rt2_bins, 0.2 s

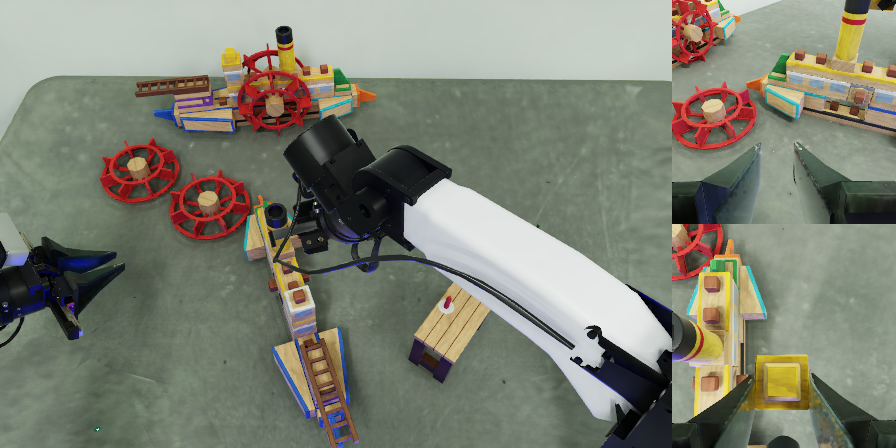R 388 -5 170, 48 16 -86, 30 -95 0, 31. L 345 272 148, 59 -70 -40, -76 -65 0, 19. Camera 5 -8 708, 58 0 -81, 1 -100 0

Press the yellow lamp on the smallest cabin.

0 109 140 132 129 126 131 255 128 128 128 128 128 128 199
